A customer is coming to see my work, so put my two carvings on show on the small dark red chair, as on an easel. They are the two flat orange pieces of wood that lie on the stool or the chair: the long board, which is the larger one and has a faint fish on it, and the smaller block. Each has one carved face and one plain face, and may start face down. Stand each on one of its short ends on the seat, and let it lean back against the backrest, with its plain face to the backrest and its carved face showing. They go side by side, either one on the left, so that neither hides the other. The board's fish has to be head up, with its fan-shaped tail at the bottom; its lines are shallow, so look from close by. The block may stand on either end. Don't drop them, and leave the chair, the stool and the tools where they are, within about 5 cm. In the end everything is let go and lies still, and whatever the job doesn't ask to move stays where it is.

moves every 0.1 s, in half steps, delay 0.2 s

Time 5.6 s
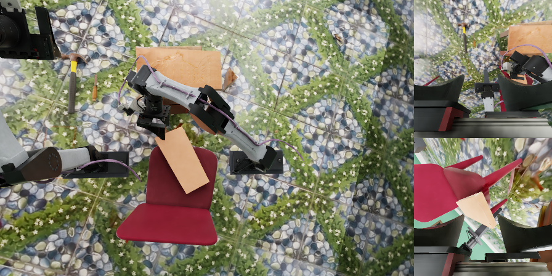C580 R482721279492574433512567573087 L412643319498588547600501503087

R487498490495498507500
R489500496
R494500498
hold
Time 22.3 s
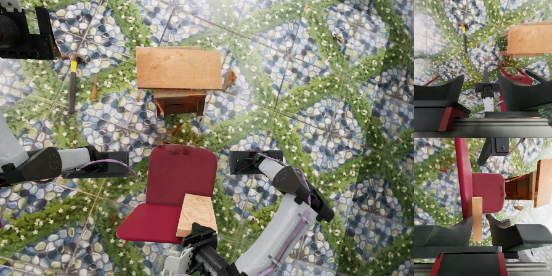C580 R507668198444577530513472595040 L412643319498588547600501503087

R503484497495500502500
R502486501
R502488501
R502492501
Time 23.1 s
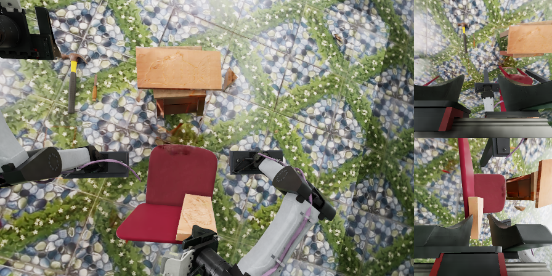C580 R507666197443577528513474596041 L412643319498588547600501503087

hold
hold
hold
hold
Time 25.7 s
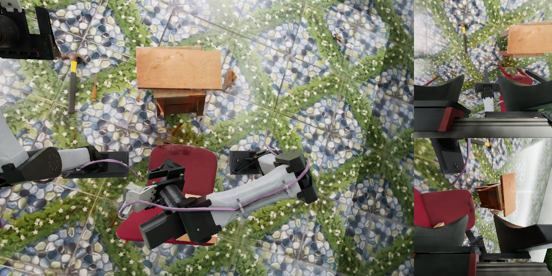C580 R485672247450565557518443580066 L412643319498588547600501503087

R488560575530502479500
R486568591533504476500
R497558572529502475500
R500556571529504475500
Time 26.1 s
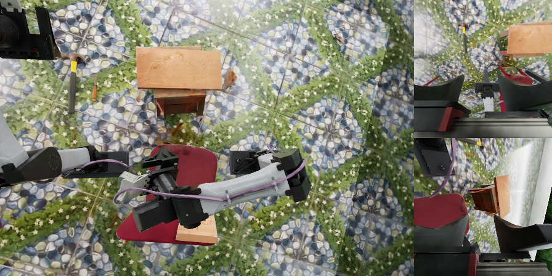C580 R481678256452560564518435574066 L412643319498588547600501503087

R494556575530506478500
R492566591533510476500
R505558575527506474500
R508554574527508474500
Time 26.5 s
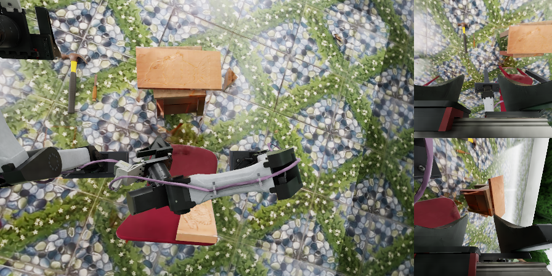C580 R477683265456554572518427566066 L412643319498588547600501503087

R502552578530510478500
R498562592533514476500
R512558573525510473500
R513554572526512472500
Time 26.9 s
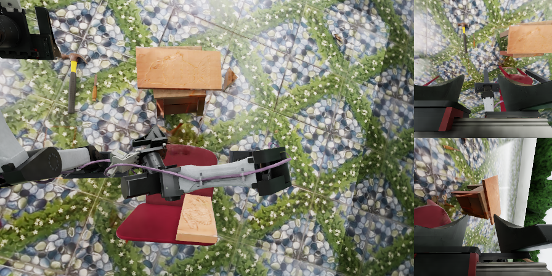C580 R474688276461547579520421557066 L412643319498588547600501503087

R504552577527514476500
R499560590531518476500
R505546571524514477500
R502538567522512476500
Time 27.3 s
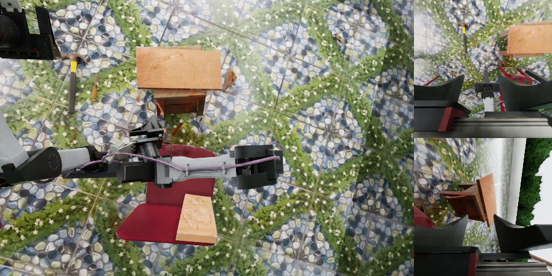C580 R473696286469541586519414548066 L412643319498588547600501503087

R489534571524514484500
R483544586525518480500
R499540568520516478500
R499542564518514475500
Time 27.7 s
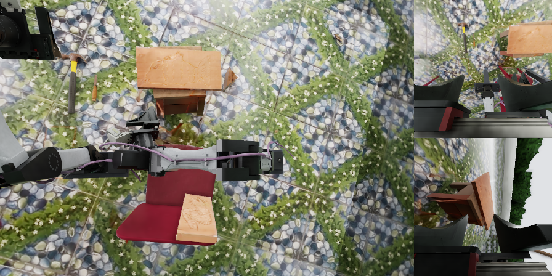C580 R469701296476533591519409538066 L412643319498588547600501503087

R487542566520514478500
R482550573520514476500
R499548562515514474500
R506544552512510470500
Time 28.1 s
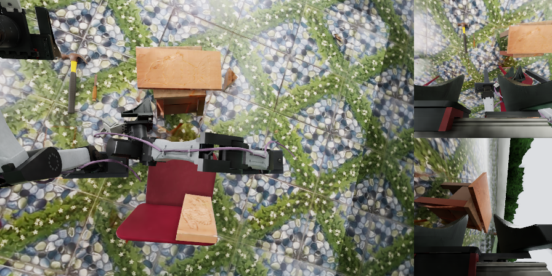C580 R465706305483527595516406530066 L412643319498588547600501503087

R500538543510508476500
R499538540510508476500
R506542539507508477500
R508540535506508479500
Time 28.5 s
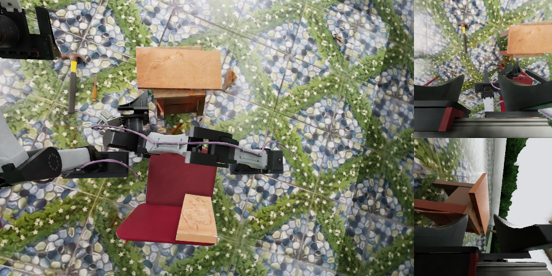C580 R464710311488525596509404526066 L412643319498588547600501503087

R509534532505506481500
R508532529505506483500
R509532527505506483500
R508536529504506484500
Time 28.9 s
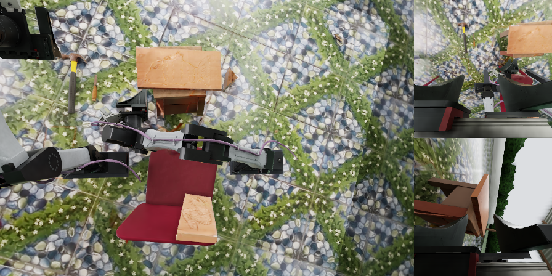C580 R463713314490524597503403524066 L412643319498588547600501503087

R511536528504506484500
R512532524503506486500
R514528518503506486500
R513526516504506489500
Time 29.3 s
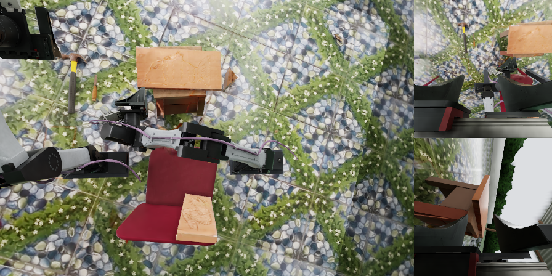C580 R462715316492523597500403523066 L412643319498588547600501503087

R513526516504506491500
R514528514502506490500
R514526514502504490500
R515522512501504492500
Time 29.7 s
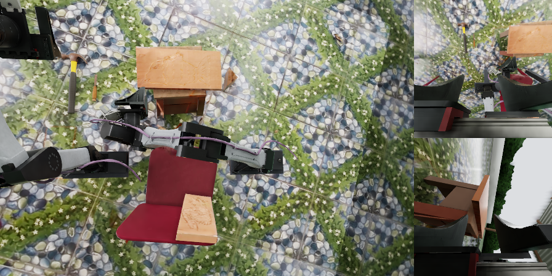C580 R462715316492523597500403523066 L412643319498588547600501503087

R510514508502502494500
R506506502
R504504500
R505504498
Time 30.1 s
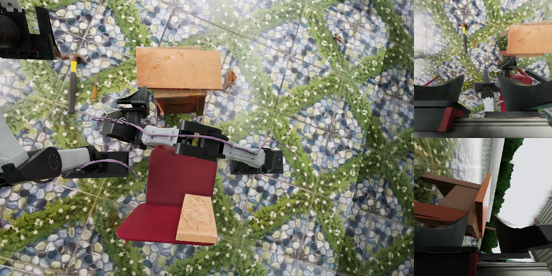C580 R464717318495522597498402522066 L412643319498588547600501503087

R503506497
R505506498
R503506497
R503506497
hold
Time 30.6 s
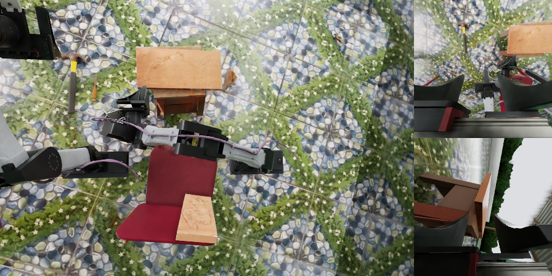C580 R464717318495522597497402521066 L412643319498588547600501503087

hold
hold
hold
hold
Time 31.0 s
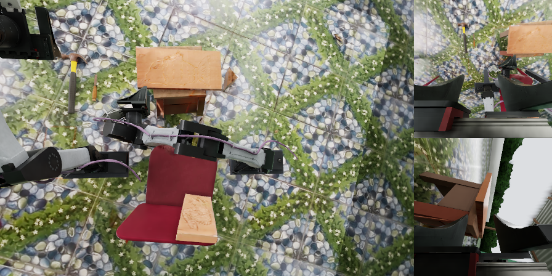C580 R464718318495522597497402522066 L412643319498588547600501503087

R499506530
R500512556
R503514557
R504518562495500490500
R494514554496496494500
R484506547498494499500
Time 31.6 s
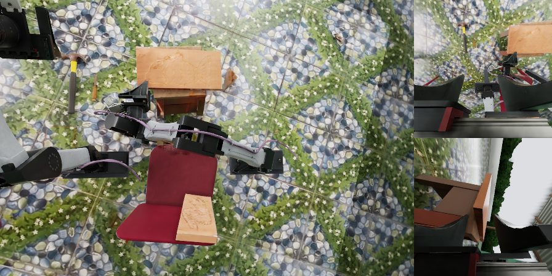C580 R466720326497521598497402521066 L412643319498588547600501503087

R481496544497494503500
R478492539
R476490534498496506500
R478490530500496506500
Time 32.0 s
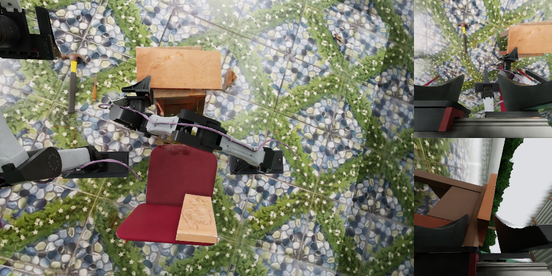C580 R467723332497522597494403522066 L412643319498588547600501503087

R480490524500496506500
R480490524500496506500
R479490526500496506500
R480490529500496506500
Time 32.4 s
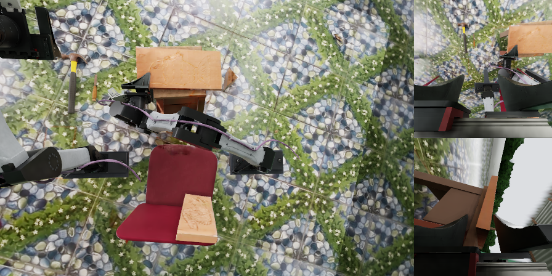C580 R467723335497522597494403522066 L412643319498588547600501503087

R482490525500496506500
R480488518499496508460
R480486514499496508460
R479488511500496506460
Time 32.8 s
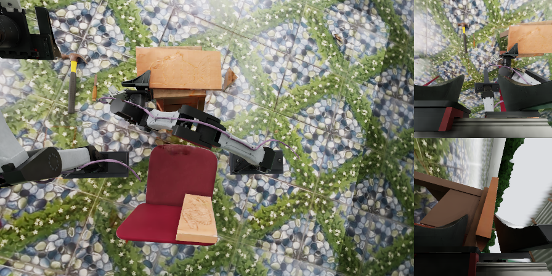C580 R467724337498522598494403522053 L412643319498588547600501503087

R481492510499494502460
R481492510497494501460
R481492510497494501460
R482490508497494501490
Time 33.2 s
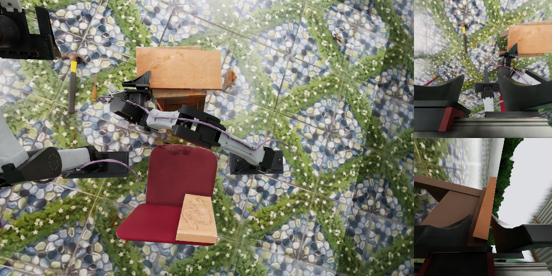C580 R466723337498521598497402521050 L412643319498588547600501503087

R484492509497492501490
R484492509497492501490
R484492509497492501490
R484492509497492501490
R484492507497494501490
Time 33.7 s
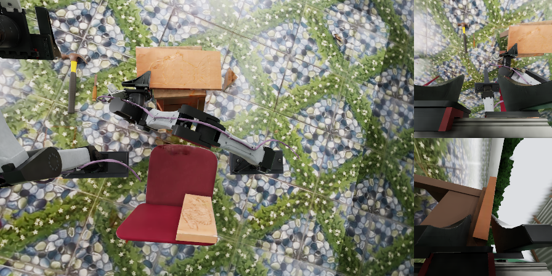C580 R466723337498521598497402521049 L412643319498588547600501503087

R492498503497496501460
R498532493492492499476
R502536490492492499477
R502536490492492499477
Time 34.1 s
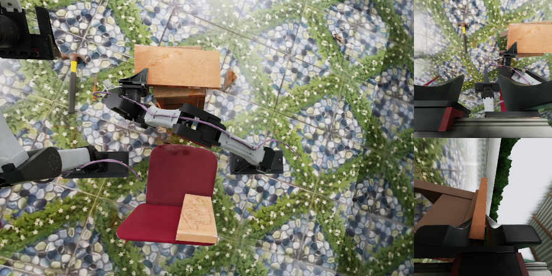C580 R464717340499518598498402518024 L412643319498588547600501503087

R502536490492492499477
R502536490493494497490
R502536490493494497490
R499534491494494500490
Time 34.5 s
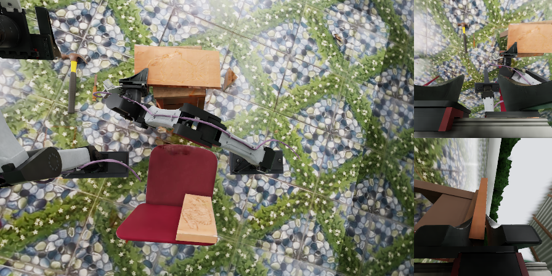C580 R464717340498519598498402519024 L412643319498588547600501503087

R500522489494494500490
R499510491494494500490
R499494491494496498490
R499480491494496498490
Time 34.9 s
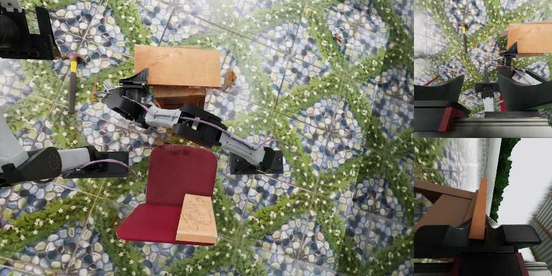C580 R464717340497519598498402519024 L412643319498588547600501503087

R499462491
R500446494
R500428494
R498412493504502506490
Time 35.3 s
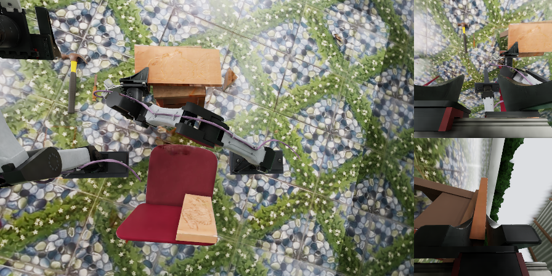C580 R465715340496524597495403523023 L412643319498588547600501503087

R497418492508504507490
R499424491510506506490
R501428492512508507490
R501428492512510507490
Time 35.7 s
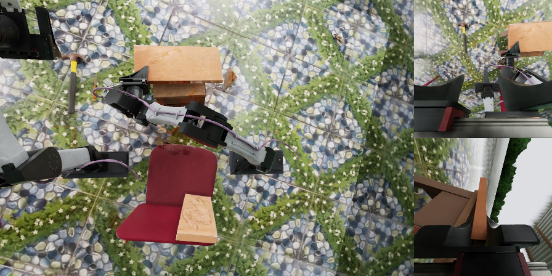C580 R465714340493527596494404527022 L412643319498588547600501503087

R503428493513510505490
R501428492512510507490
R503430493513510505490
R505434493515510506490
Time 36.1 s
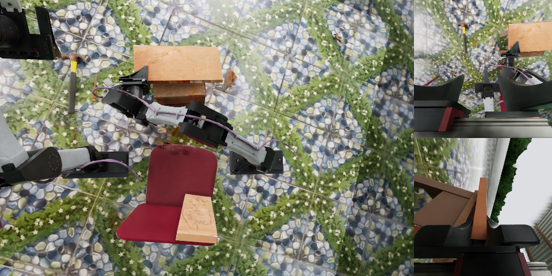C580 R464713340492529596493404528022 L412643319498588547600501503087

R509438495515512506490
R517444500514516503490
R526454506513518499490
R529466509512518496490
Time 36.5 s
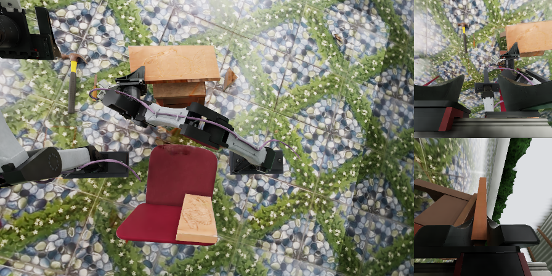C580 R461710338487528595497404528022 L412643319498588547600501503087

R529472509513518494490
R527474508511518494490
R525476508510516495490
R520478508509512495490
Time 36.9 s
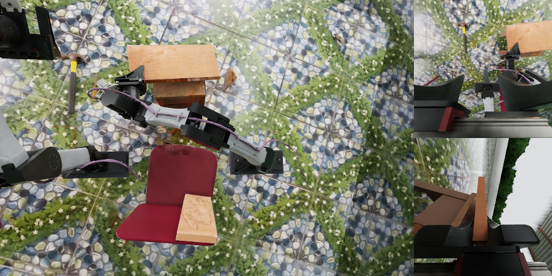C580 R462708338490527596497404526022 L412643319498588547600501503087

R513482505508508497490
R505486504505504498490
R501492503
R497496501
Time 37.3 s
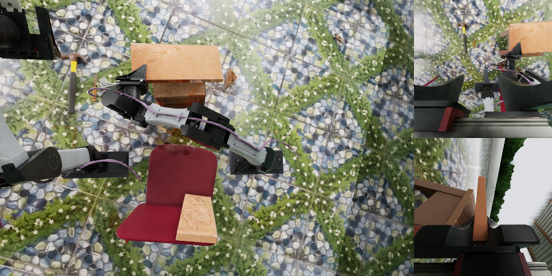C580 R464706338495523597496403523022 L412643319498588547600501503087

R496498500
hold
hold
hold
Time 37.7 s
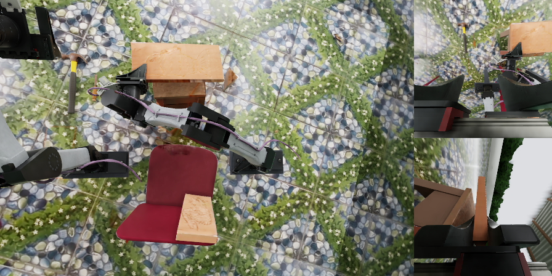C580 R464705338495522597496403522022 L412643319498588547600501503087

R504474467494490504490
R509446433489482506490
R519424409485478511490
R515422390484474519490
R513440385482472525490
R516464388478472524490
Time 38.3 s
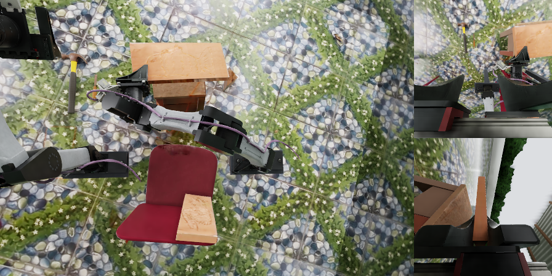C580 R466688328485525596500403525022 L412643319498588547600501503087

R515478392478474524490
R513482391477474525490
R510482386476472527490
R510480381476472527490
